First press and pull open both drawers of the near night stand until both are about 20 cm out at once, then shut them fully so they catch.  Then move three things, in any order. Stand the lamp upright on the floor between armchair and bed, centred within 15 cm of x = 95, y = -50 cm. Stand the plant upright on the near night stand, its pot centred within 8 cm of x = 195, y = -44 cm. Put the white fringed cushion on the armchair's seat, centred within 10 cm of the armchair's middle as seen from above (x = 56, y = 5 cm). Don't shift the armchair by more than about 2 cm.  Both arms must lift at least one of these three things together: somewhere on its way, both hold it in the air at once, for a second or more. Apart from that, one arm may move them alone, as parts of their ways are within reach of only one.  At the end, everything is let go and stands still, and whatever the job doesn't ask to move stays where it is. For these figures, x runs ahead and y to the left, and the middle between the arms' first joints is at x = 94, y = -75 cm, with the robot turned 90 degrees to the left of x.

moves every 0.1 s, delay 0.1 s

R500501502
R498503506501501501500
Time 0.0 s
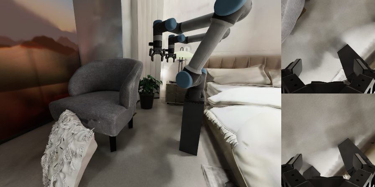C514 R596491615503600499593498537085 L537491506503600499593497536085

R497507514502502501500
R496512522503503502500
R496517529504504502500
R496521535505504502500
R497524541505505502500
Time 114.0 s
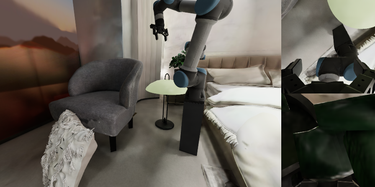C514 R718520776490592538599513494014 L545449509512597477588500548085

R500504501
R499503500
R499503500
R498502500
R498502500
R498502500
R498501500
R498501500
R498501500
R498501500499500501528
R498501500499500501528
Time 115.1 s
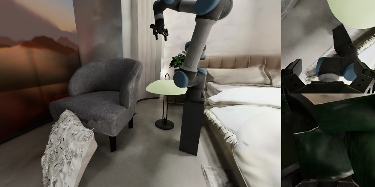C514 R719521776488592538599515495014 L545449509512597477588500548085

R498502500500500501528
R499501500500500500520
R499501500500500500508
hold
hold
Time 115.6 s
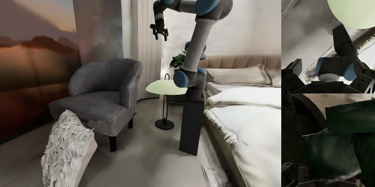C514 R718521776488592538599515495043 L545449509512597477588500548085

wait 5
R500497500
R500493500
R502481500
R504471500
R508460495
R510457490
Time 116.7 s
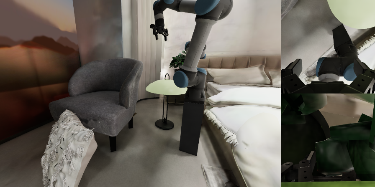C514 R719515776488592537599516495043 L545449509512597477588500548085

R516453479501500500509
R519451473501500500509
R523450467501500500515
R523451465501500499507
R523452464501500499513
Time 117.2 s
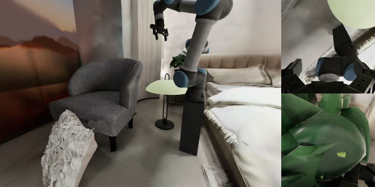C514 R726496766487592537599516495055 L545449509512597477588500548085

R523452463501500499507
R523452463500500500513
R523451463500501500507
R523450464501501500514
R523450464501500499508
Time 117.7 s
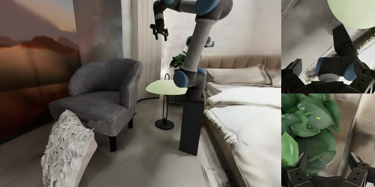C514 R735477749487592537599516494071 L545449509512597477588500548085

R523450464501500499514
R523450463501500499507
R515466476501500500506
R507482489
R501495499
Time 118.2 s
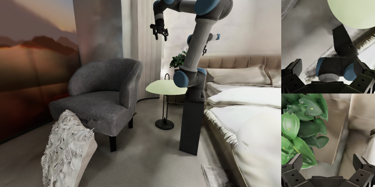C514 R743459735487592537599516495085 L545449509512597477588500548085

R501496499
R501496499
R501497500
hold
hold
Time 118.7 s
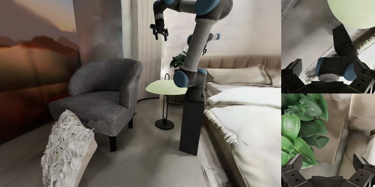C514 R744459735487592537599516495085 L545449509512597477588500548085

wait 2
L497500501
L490501505502499499500
L479503510504497497500
L466506515507495496500
L452510517509494495500
L436513515512493496500
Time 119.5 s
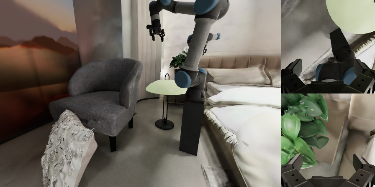C514 R744458735487592538599516495085 L536450513517597483586494551085

L421518509514492496500
L406522499516491498500
L393528486517490499500
L382533468519490502500
L376539446519490505500
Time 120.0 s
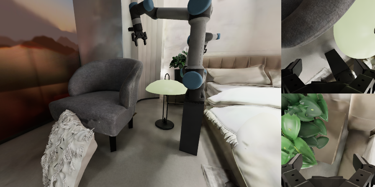C514 R744458735487592538599516495085 L497460514521597509578478559085

L375544423519490508500
L421529443511493506500
L425532429511493507500
L423539407511493510500
L432536415510494509500
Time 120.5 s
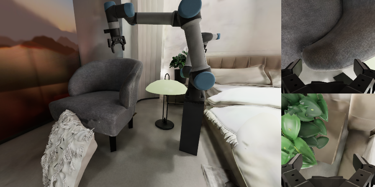C514 R744458735487592538599516495085 L452476486509594533572471562085

L444537406509494511500
L449542387508493513500
L456537398507493511500
L470537396505494511500
L478541386505494513500
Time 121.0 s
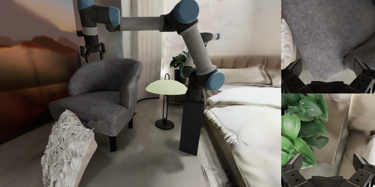C514 R744458735487592538599516495085 L427494441490588545571474566085

L482537398504495512500
L493534405502495511500
L501535403501494511500
L506545376501493514500
L512537399500494512500
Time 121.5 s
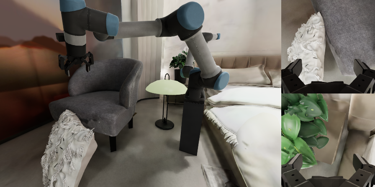C514 R744458735487592538599516495085 L421511393469582548568484571085

L512528425500496509500
L509518454500498505500
L504509480
L501503494
hold
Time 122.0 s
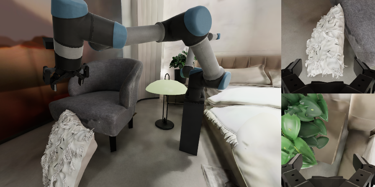C514 R744458735487592538599516495085 L425520367459579546567491574085

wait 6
L495508505
L482530520497501499500
L465560541495502498500
L453586562493503497500
L451599576493503497500
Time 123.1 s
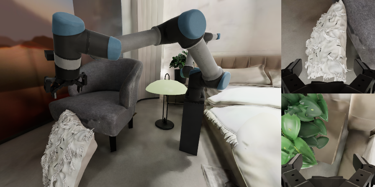C514 R744458735487592538599516495085 L417533376460581544567493574085

L456602584492503497500
L466594582492502498500
L477577570493501499500
L488550547496501499500
L496523522
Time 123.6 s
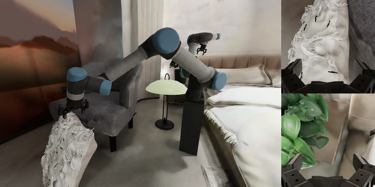C514 R744458735487592538599516495085 L401573410464586536570500572085

L500507506
L500501501
L500501501
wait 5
L499505503
L498509504
L496514506
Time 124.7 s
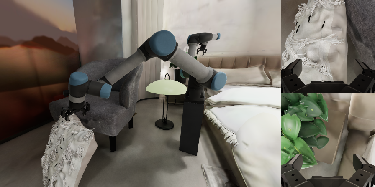C514 R744458735487592538599516495085 L400577413465587535570500571085

L495514506
L495514507
L495513506
L496509504
L494508503499499501500
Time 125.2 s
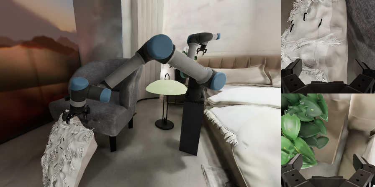C514 R744458735487592538599516495085 L399584416465587535570499571085

L493508503
L492509503
L493508503
L493507502499500502500
L494507502
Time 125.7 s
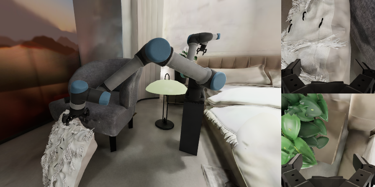C514 R744458735487592538599516495085 L397588417464587534570500572085

L495504501
L495503501
L494503501
L494504501499500501500
L495503501
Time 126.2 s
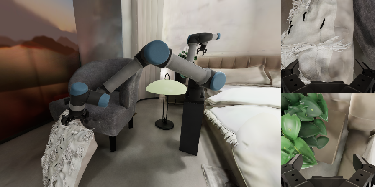C514 R744458735487592538599516495085 L394591418463587533570502572085

L495502500498500501500
L495502500
L496502500
L496502500500500501500
L496502500
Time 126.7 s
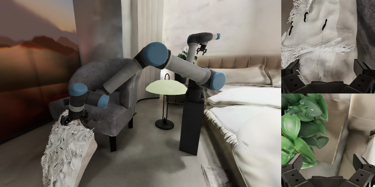C514 R744458735487592538599516495085 L393592418462587532570504572085

L496501500499500502500
L496500500
L497500501
L497500501
L497501501
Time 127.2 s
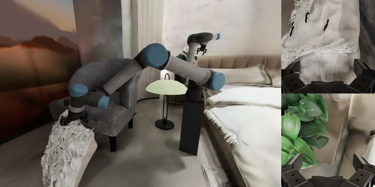C514 R744458735487592538599516495085 L392593418461587531569506572085

L497501500
L496501500
L497501500
L497501500499500501500
L497501500
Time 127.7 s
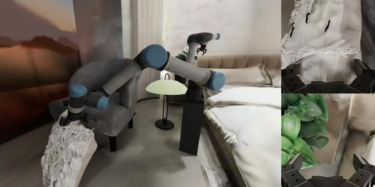C514 R744458735487592538599516495085 L391594418461587531569506572085

L497500500
L498500500500500500460
L499499501500500500460
L499499501500500500460
L499499500500500500460
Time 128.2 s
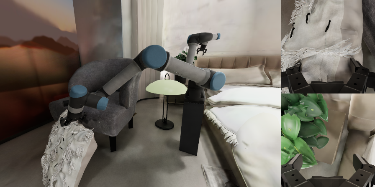C514 R744458735487592538599516495085 L390594418460587530569507572061

L500499500500500501460
L499499500500500501460
L499499500500500500465
L499498499500500500465
L500499499500500500466
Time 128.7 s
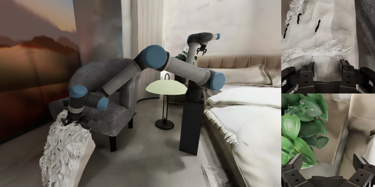C514 R744458735487592538599516495085 L390594418460586531569507572034

hold
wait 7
L499495499
L499492498
L498482496500497500490
L497472495500495501490
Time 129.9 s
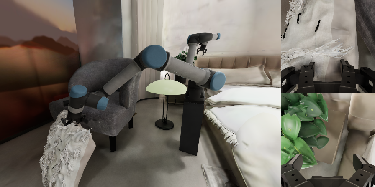C514 R744458735487592538599516495085 L390594418460587531569506572034

L496459494500493501490
L495452495499492501490
L493442496499489502490
L493437498499487502490
L493433499499486502490
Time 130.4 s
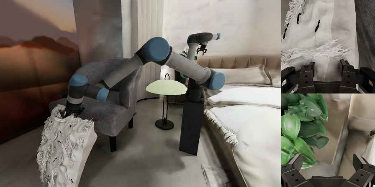C514 R744458735487592538599516495085 L390579416457587525559506580034

L493431500499486502490
L493430502499488502490
L494429503499490502490
L494429505499492502490
L495427505499493502490
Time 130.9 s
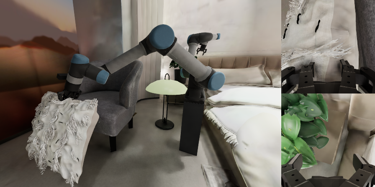C514 R744458735487592538599516495085 L388553417453587515543508590034

L495426508500495502490
L496425509500497502490
L496426513500498502490
L498427516
L499429522499498502490
